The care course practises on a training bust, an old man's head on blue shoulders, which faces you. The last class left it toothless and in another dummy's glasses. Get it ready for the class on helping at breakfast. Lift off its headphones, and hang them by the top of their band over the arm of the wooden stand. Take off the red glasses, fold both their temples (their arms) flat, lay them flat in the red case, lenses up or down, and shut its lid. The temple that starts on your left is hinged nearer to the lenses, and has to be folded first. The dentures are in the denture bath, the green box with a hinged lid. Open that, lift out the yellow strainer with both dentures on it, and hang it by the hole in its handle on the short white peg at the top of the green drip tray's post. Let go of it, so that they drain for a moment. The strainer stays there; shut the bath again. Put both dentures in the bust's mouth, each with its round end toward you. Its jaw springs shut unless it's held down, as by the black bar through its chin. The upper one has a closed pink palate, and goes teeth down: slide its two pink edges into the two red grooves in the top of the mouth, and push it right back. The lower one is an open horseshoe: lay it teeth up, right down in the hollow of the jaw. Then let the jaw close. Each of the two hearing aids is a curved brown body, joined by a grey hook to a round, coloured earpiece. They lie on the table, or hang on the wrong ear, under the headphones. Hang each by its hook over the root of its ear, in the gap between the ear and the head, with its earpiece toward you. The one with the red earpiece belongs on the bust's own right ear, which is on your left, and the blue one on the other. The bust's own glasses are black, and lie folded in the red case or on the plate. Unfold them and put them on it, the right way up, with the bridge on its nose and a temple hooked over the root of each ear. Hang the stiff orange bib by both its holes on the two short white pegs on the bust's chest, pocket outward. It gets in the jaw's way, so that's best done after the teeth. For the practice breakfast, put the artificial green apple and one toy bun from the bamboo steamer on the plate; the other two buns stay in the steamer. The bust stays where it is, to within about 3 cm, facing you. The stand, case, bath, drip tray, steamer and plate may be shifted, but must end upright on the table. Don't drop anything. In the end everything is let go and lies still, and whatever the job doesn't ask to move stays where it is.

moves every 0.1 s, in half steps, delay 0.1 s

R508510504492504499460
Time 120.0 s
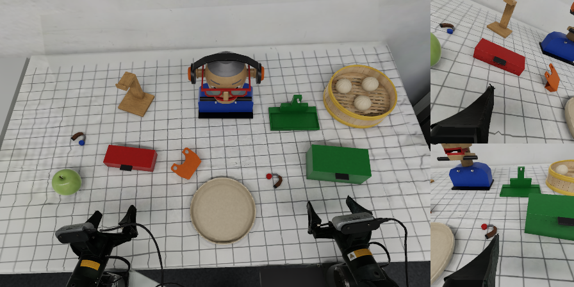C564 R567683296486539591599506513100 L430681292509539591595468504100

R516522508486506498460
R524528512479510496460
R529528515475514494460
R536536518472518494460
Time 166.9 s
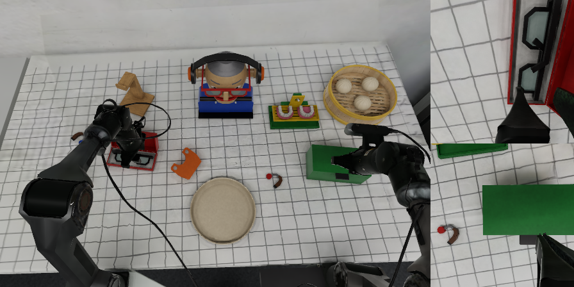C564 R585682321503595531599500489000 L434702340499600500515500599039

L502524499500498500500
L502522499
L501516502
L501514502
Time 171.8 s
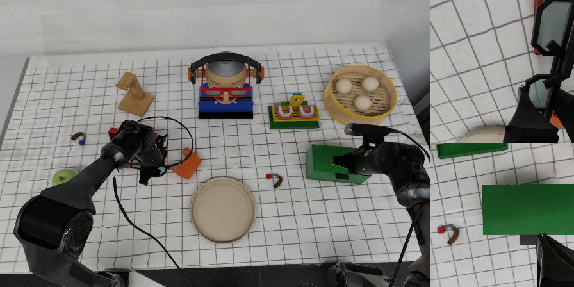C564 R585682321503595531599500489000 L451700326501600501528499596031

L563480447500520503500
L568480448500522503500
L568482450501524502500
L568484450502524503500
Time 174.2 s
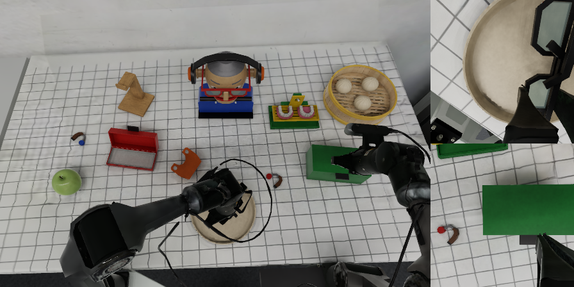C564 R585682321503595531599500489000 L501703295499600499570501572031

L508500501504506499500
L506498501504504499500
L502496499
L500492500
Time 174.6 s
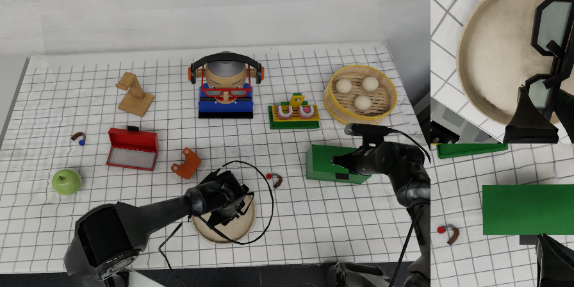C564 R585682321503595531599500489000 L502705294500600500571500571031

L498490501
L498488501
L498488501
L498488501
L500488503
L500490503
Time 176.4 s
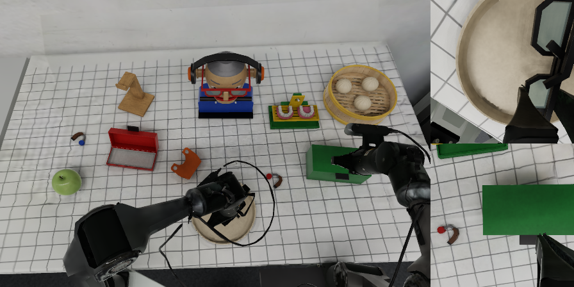C564 R585682321503595531599500489000 L502705294500600501571500570032

L500534497
L500534497
L500528497
L500528497
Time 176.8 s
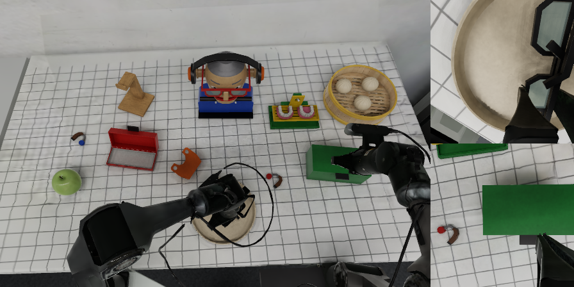C564 R585682321503595531599500489000 L502708294499600501571500570032

L500528497
L500526497
L499520498
L499516498
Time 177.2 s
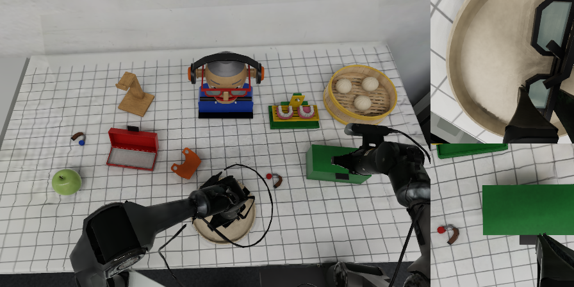C564 R585682321503595531599500489000 L503710294499600501571500570032

L498516497
L498516497
L497514500
L497510500
L500506500
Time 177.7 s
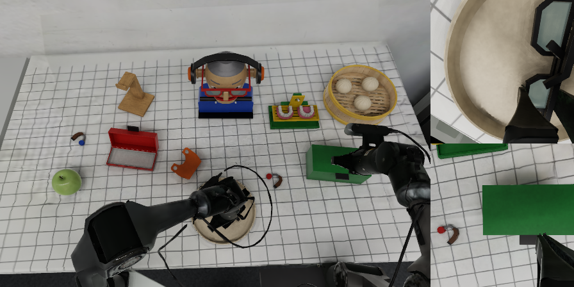C564 R585682321503595531599500489000 L503711294499600500571500570032

hold
hold
L498500501501500502515
L498500501501500502515
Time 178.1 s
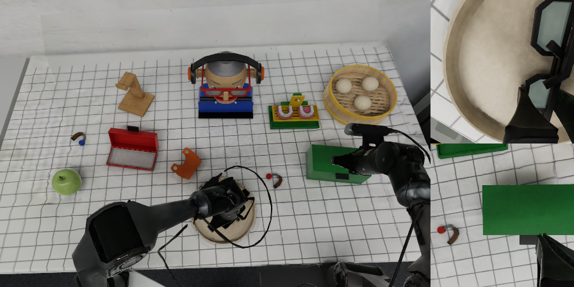C564 R585682321503595531599500489000 L503712294499600500571500570034

L499500498498500501509
hold
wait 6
L501480502
L500460500
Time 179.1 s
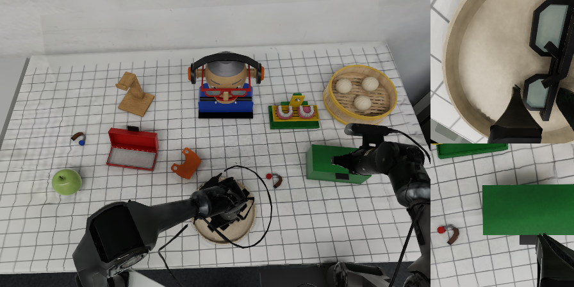C564 R585682321503595531599500489000 L502712294499600501571500570046

L506440501502502496500
L511426501502502493500
L539446508503504478500
L561472511506506465500
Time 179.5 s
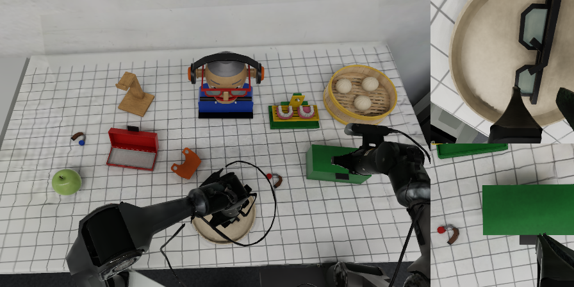C564 R585682321503595531599500489000 L504705295500600501572499570046

L577486519509504456500
L585488528513502452500
L580484535515500453500
L573480540517498454500
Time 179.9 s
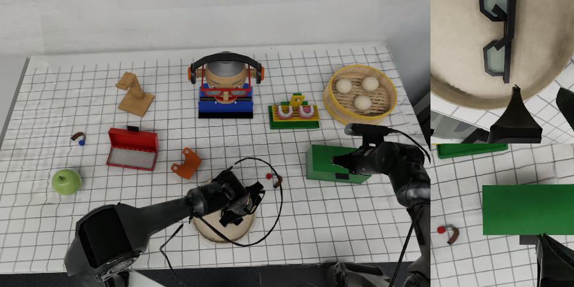C564 R585682321503595531599500489000 L515702296520598504572482567046

L567476547519496455500
L562474551522494456500
L554468557524492459500
L549464561525490461500
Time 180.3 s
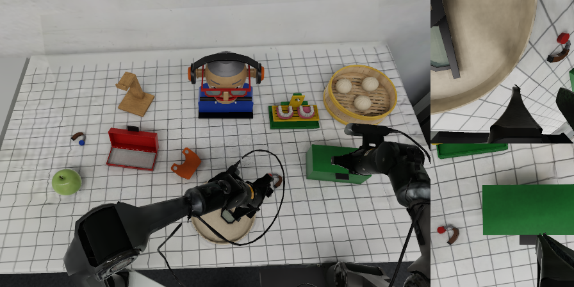C564 R585682321503595531599500489000 L527699302544589513564459565046

L538460566528488461500
L532458571529486462500
L522456574532482466500
L514452577534480469500
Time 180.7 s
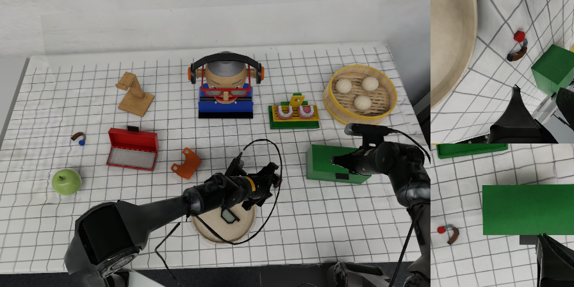C564 R585682321503595531599500489000 L536693312562573529547435560046

L502450579534478472500
L494448580535476473500
L481448580535474476500
L472448579536472478500
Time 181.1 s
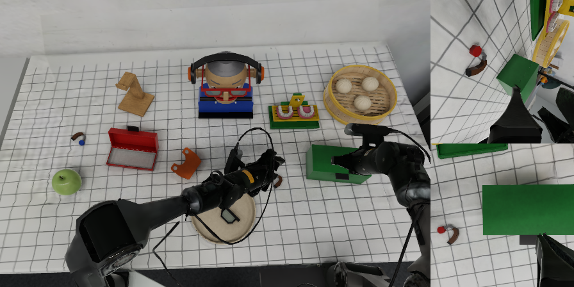C564 R585682321503595531599500489000 L537685324568555548529419551046

L464448578535470480500
L457448576537468482500
L448448573537466486500
L440448569537464489500
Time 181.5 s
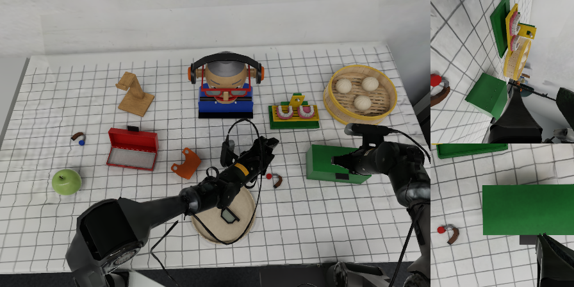C564 R585682321503595531599500489000 L533678335565537567513409539046

L432448565535464493500
L426450562535462493500
L419452555535462496500
L417454549533462497500
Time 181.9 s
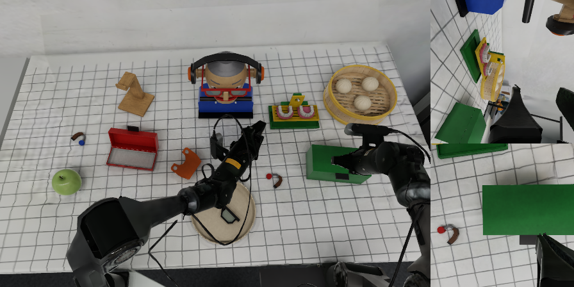C564 R585682321503595531599500489000 L524670344552520583502403523046

L438468535523472500500
L442474527521474501500
L446476521520476503500
L445478520518476504500
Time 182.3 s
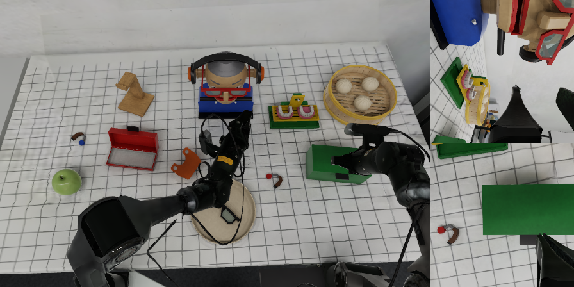C564 R585682321503595531599500489000 L516665349540510591499401511046

L452480517515480503500
L466486521511486501500
L475490524508490501500
L482492526507492502500
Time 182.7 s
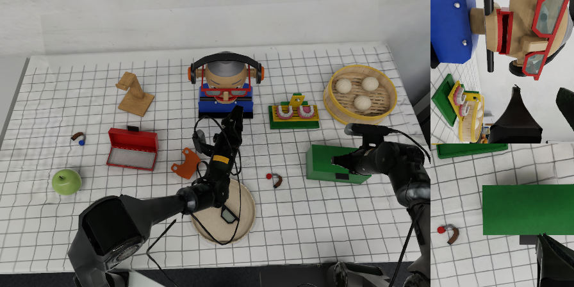C564 R585682321503595531599500489000 L510663352531503595499400504046

L488486524507494502500
L490482523508494501500
L490484523508494501500
L490486523506494501500
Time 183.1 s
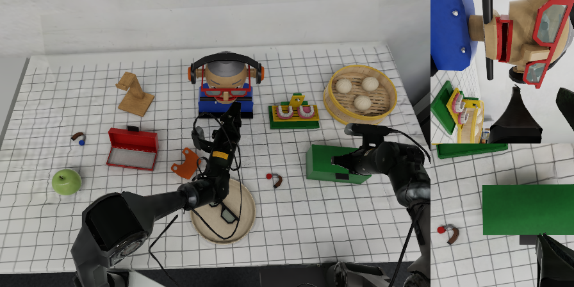C564 R585682321503595531599500489000 L509663355529502596499400503046

L491486517506496501500
L493486510506498501500
L493490508
L494490505
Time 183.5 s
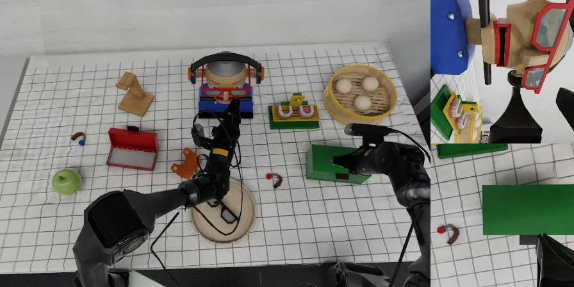C564 R585682321503595531599500489000 L509662357527501596499400502046

L494490505
L495490504
L495490504
L497492502
L498492501
L498494501
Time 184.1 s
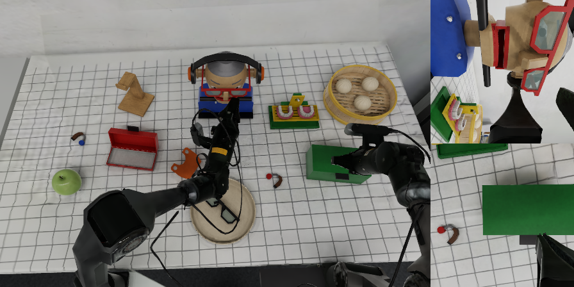C564 R585682321503595531599500489000 L508662358527501596500400501046

L500494500
L500496500
hold
hold
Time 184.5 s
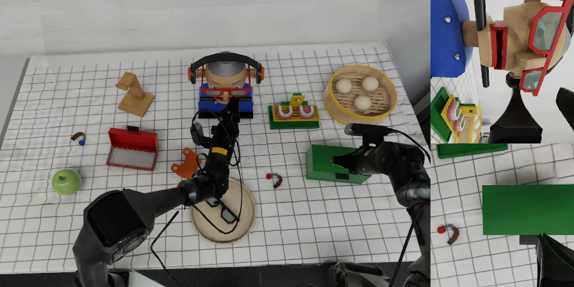C564 R585682321503595531599500489000 L508661358527500596499400500046

hold
L505498516
L508496530500498500500
L510500535
L510510523
L510516520494500502500
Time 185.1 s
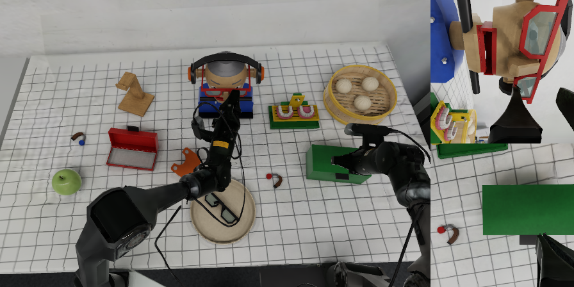C564 R585682321503595531599500489000 L508658362525497597498400497046

L509518518494500502500
L507516520494500502500
L505518516494500502500
L507518515493502500500
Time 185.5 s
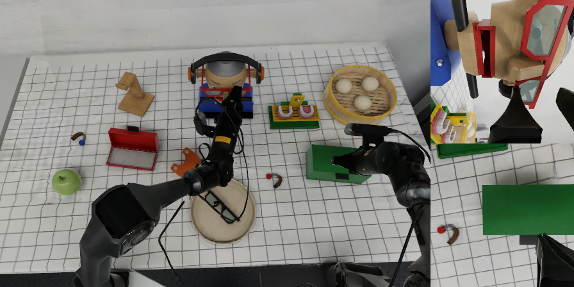C564 R585682321503595531599500489000 L510658365525497597499400497046

L507518515493502500500
L506518518493502500500
L505518514494500502500
L505516509
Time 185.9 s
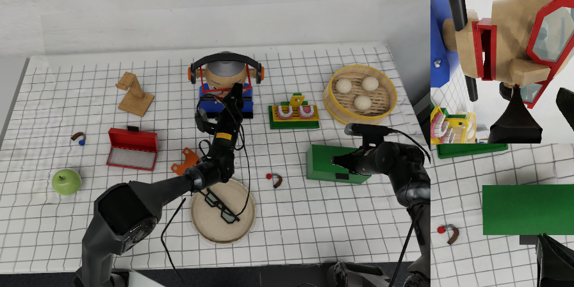C564 R585682321503595531599500489000 L510658367525497597498400498046

L500514507
L498512507
L498512507
L498512507
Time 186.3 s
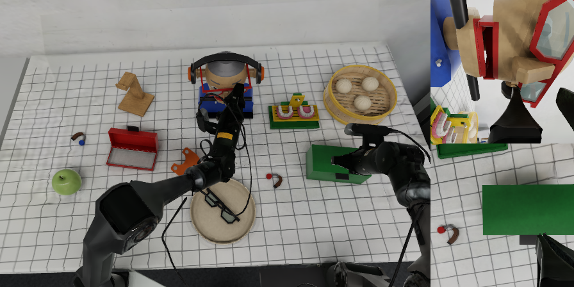C564 R585682321503595531599500489000 L511659367526498597500400498046

L498510507
L496510505
L496510505
L496510505
L496510505
L496510505
L498510504
L496510505
L498510504
L498510504
L496510505
L496510505497500500494
L498510504497500500494
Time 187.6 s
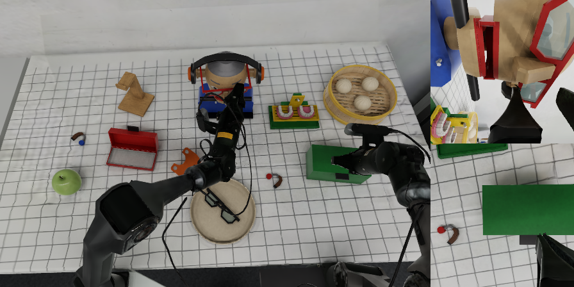C564 R585682321503595531599500489000 L511659367526498597499400499046

L498508504497500500488
L496504505499500498488
L496502505499500498488
L495498504502500499488
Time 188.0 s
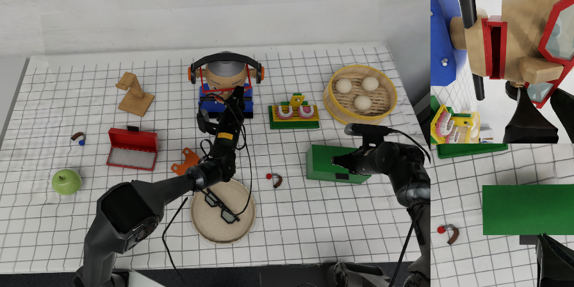C564 R585682321503595531599500489000 L511661368526500597500400500031

L497498502502500499494
L495500504500500500488
L494502505500500500488
L495502504500500500488
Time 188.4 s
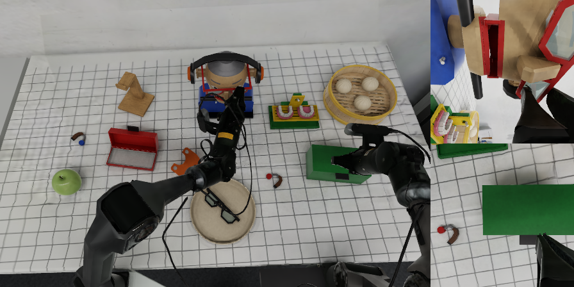C564 R585682321503595531599500489000 L512660367526499596499400499020

L492506506498498501490
L491508505498498501491
L491508505498498501492
L489510506498498501493
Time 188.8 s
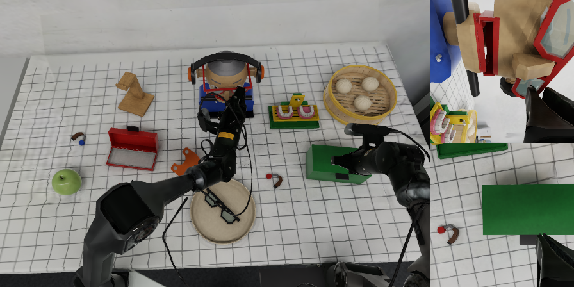C564 R585682321503595531599500489000 L513658367527498596499400498009

L488516507496496501495
L488514507
L488514507
L489512506497498502504
L489512506
L489512506
L489512506
L489512506
L489512506
L489512506
L489512506
L489512506
L489512506
L489512506
L489512506
L489512506
L489512506497498502540
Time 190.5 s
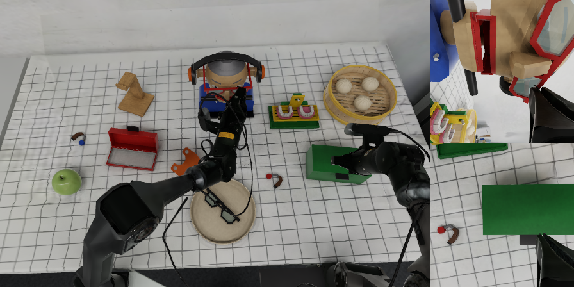C564 R585682321503595531599500489000 L513658367527498596499400498004

L489512506497498502540
L494508502498498501533
L499500498500498500513
L504496495
